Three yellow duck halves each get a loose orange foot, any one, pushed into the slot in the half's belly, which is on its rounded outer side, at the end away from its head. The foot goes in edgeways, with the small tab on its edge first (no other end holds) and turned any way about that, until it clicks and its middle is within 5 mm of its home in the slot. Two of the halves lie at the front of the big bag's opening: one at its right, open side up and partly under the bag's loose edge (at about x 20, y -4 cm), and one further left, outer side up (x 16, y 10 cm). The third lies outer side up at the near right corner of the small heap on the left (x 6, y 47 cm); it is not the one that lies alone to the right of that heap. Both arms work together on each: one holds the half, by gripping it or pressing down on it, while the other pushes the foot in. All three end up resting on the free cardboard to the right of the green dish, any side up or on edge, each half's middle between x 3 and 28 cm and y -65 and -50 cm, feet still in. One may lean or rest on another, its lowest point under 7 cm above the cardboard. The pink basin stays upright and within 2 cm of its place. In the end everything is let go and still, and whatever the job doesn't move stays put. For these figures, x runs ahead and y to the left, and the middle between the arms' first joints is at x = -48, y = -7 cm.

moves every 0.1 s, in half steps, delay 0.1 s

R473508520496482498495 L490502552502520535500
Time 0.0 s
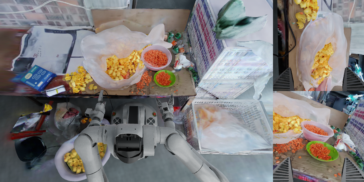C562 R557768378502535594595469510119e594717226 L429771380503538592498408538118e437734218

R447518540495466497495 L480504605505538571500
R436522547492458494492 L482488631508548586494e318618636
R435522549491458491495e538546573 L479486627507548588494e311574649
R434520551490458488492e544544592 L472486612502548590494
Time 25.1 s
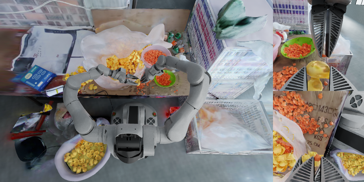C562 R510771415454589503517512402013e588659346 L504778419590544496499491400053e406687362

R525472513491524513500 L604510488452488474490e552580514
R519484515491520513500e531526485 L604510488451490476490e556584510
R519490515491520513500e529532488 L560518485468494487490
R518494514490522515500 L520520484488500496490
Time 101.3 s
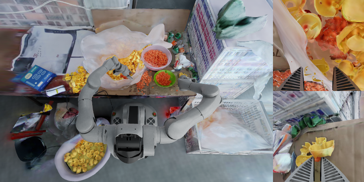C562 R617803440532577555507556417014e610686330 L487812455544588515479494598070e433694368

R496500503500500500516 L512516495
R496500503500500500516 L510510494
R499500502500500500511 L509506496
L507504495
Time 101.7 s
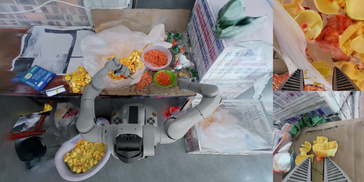C562 R616803440532577555507556417028e609686330 L488814455544588515479494598070e438698367

L506502497500502500476
L506500497500502500476
L505500496498500499485
L505500496499500497485
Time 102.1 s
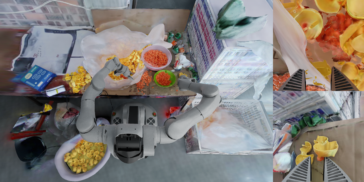C562 R616803440532577555507556417029e609686330 L488815455544589515480494598061e438698367

L504502497501500498485
hold
Le507502499
Le510502498
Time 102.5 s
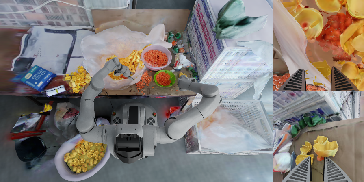C562 R616803440532577555507556417029e609687330 L488815455545588515480494598061e437698367

hold
hold
hold
hold
R495486493 L502496496
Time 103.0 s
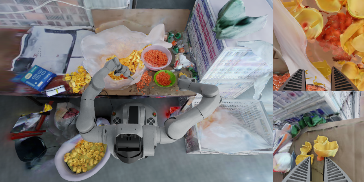C562 R616803440532577555507556417029e609686330 L488815455545588515480494598061e438697367

R491474486 L500490496
R489444483 L498478492
R488418480 L491468495e476466503
R445420475493500505500 L483436489e450434500
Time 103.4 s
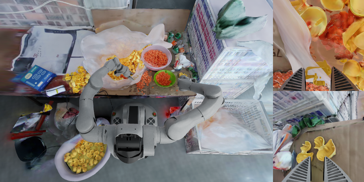C562 R615797436532578554506555417029e610682328 L489813453545588514480494598061e434693367

R406436468484502512500 L481404485
R380460470481502515500 L463396476
R375478474479500514500 L446404469
R375498476477500513500 L428424461
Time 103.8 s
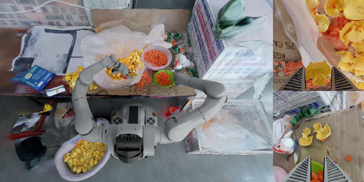C562 R596787430526586544500546411029e608674329 L484798447545588514481494598061e421678365

R375510474476502512500 L421436457
R377520480476502512496 L413452455
R379526485476500512500 L408462455
R378530487473500513500 L408470455
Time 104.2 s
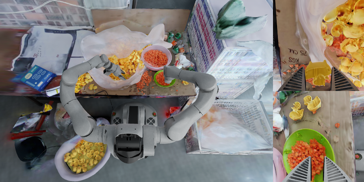C562 R569787426517594529495530405026e598672342 L468788437544589514480495598061e404667358

R372530488475500514500 L411470455
R381546493468502517500e424548566 L446478473
R394562495458502523500e413570565 L484484496
R434586501473502513500 L500494500
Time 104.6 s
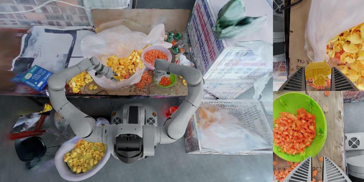C562 R545793425506600508490508401025e584678355 L454784430544588515479494598061e392663349

R460596506492498502500
R482592499
R493580501
R497546501
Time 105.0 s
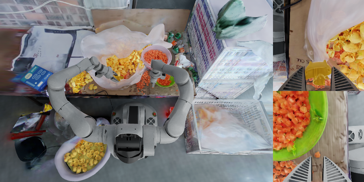C562 R539810425502600499490500401025e575690361 L455784430545588515479494598061e392663349

R497516501
R497500505
R497500505
R499500506
R499500506
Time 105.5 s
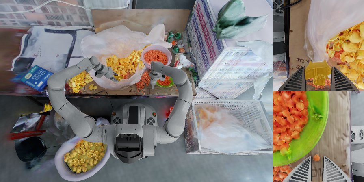C562 R538814425502600499490499401025e575693361 L454784430545588515480494598061e392663349

hold
hold
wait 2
R498502499500502500500
hold
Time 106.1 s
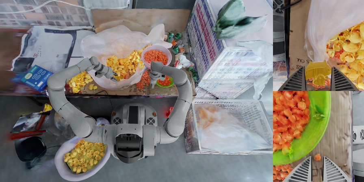C562 R538814426502600500490500400025e574693361 L454784430545588515480494598061e392663349

R498502499500504500500
R496502500499506502500
R496504498499506502500
R497504496
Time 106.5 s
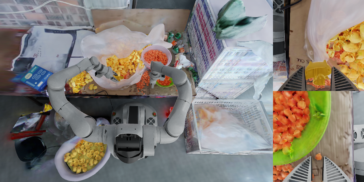C562 R538814426502600500488500401025e574694361 L454784430545588515480494598061e392663349

R496504498500504500500e491492504
R495502497500506500500e489490503
R498502504
R502506501
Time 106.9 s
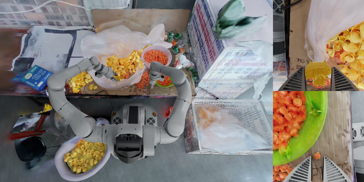C562 R537815426501600500486500401025e573693362 L454784430545588515480494598061e392663349

R504508497
R503510495
R504508497
R504508497
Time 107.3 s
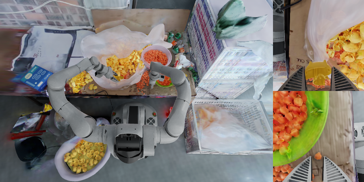C562 R537816426502600500485500401025e573694362 L454784430545588515480494598061e392663349

R502506496
R502504496
R502504496
R502502496
R502502496
hold
hold
hold
hold
R500502500
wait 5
R500502500497500501500
hold
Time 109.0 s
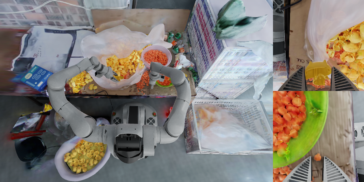C562 R537817426502600499485500401025e572694362 L454784430545588515480494598061e392663349

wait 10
R501504498
R501504498
R500504500500498500485
R500504500500498500485
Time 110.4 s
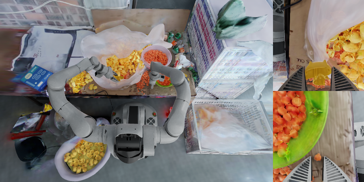C562 R537817426501600499485499401021e572695362 L454784430545588515480494598061e392663349

R502504496498500499494
R502502496
R500502496
R502502496
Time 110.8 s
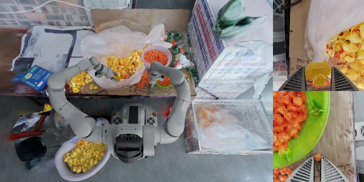C562 R537817426501600499485499401014e572695362 L454784430545588515480494598061e392663349

R502502496500500500507
R502502496
R502502496
R502502496
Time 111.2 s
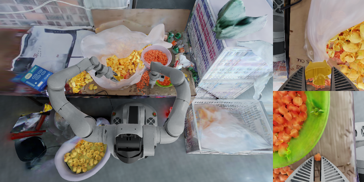C562 R537817426501600499485499401014e572695362 L454784430545588515480494598061e392663349

R502502496
R502502496
R502502496
R502502496
R502498496 L513498498501502498490
R502492496 L525494495502504496490
R501480498 L531492496503504495490
R500468500 L534492496503504495490
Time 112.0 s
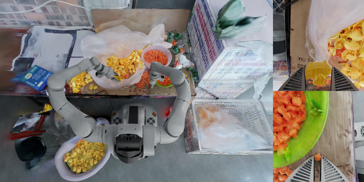C562 R537816426501600499485499401014e572694362 L457783429546588515481493598061e392663349

R502464501501508503500 L533492493503504495490
R502464501502518505500 L535492494501506494490
R499464506503522506500 L534492496504506493490
R500464509503522506500 L532494495505506491490
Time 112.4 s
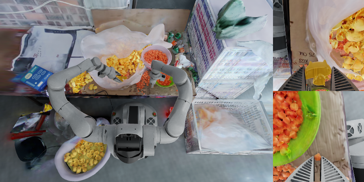C562 R537811425499600499478498403014e575691361 L463781428549586515485492599061e391663349

R501468507503522506500e512480495 L529496493506508489490
R501470507502524508500e513482493 L525496495508510489490
R502472508501526507500 L525496495508510489490
R501472507502528508500 L527496496508510489490
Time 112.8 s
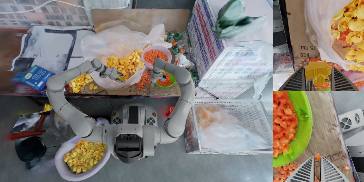C562 R537806425494600500462497407014e577688360 L468780427556581515491488599061e389665348

R501474507502528508500 L526496498508510489490
R503474504500528509500 L525496495508510489490
R502474505500526509500 L522496496508510489490
R502476508500526509500 L523496499508508489490
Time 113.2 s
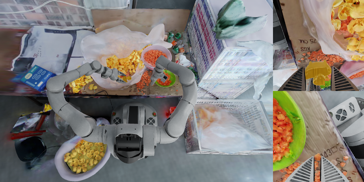C562 R536801425488599502445495416014e581688358 L474779426564576515497483599061e387668348

R502476505500528509500 L523496499508508489490
R503478504500528509500 L522496498510508490490
R504478502497526510500 L522496498511508488490
R502478501497526510500 L524496497509508487490
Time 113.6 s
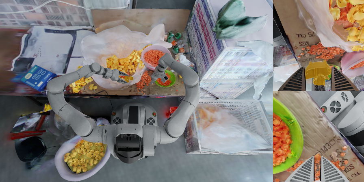C562 R536797426481598504431490428014e584688357 L478778425570570515502477597061e386672348

R500478504497528510500 L523496499508508489490
R503480504497526510500 L522496498510508490490
R503480504497526510500 L523496499511508488490
R503478504495526509500 L523496499511508488490
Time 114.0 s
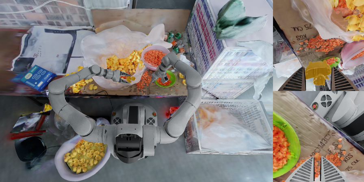C562 R535793426475597505420483442014e587689355 L483776424577562515506470595061e386676348

R503478504495526509500e512488490 L522498496510506490490
R503478504497526510500e515484490 L522498496510506490490
R504470514497526510500 L524496497511508488490
R502470510497526510500 L524498497511508488490
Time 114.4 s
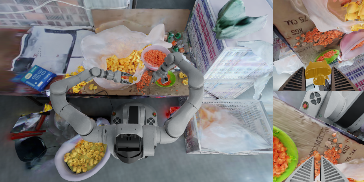C562 R534789426469595506412475459014e589688353 L488775423582555515509462592061e386680349

R503476506495526509500 L525498495510508490490
R506478506494524511500 L525498495510506490490
R505476507494524511500 L525498495511506488490e502534505
R504476505494526511500 L523498494511506488490
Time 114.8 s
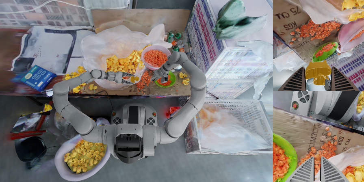C562 R534785427463593508409466477014e592688351 L493774422587547515510453588061e387685351

R503476506494526511500 L522504493508504489490
R504476509494524511500e514482487 L523500494510506490490
R502476508493524510500e511482488 L525498495511506488490
R500468513495524509500 L525498495511506488490
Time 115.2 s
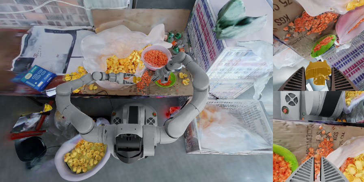C562 R534782426458590509409458496013e595686348 L497773421591539514510446583061e388691352

R501472512494524511500 L524500493510506490490
R502474508493524512500 L526498494511504488490
R501476507492524511500 L526498494511504488490
R501476507493524510500 L526498494511504488490
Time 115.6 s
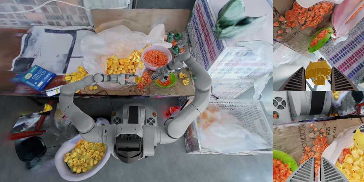C562 R533777427452587512414451514013e598685345 L502772420594530514508438578061e391696354

R500474509493524510500 L525496495511504488490
R498474508492522511500 L524498493511504488490
R499476506491522513500 L526498494511504488490
R499478506489522512500 L526498494511504488490
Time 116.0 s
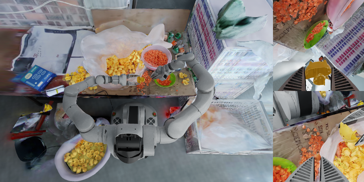C562 R533773428447584514422446531013e601684342 L506770419597521513505431572061e395702356

R499478506490524510500 L526498494511504488490
R496476507490522510500 L526500494511502488490
R494476508489522512500 L526500494511502488490
R492482507489522512500 L524498493511502488490
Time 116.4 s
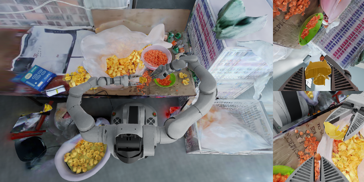C562 R531769428442580515433443548013e603684340 L511769418599512512501424565061e400709358

R488492505490520510500e512512486 L525498491511502488490
R484498505491518509500e510514490 L527498492511502488490
R479504505490518510500 L516500495506502494490
R478504504490516510500 L506504497
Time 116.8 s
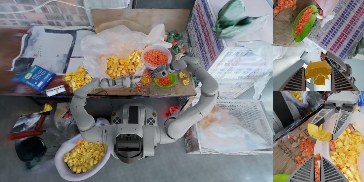C562 R528768429439577517445443561013e605685337 L516768417599503511496419559061e405714358

R487502502494510506500
hold
hold
hold
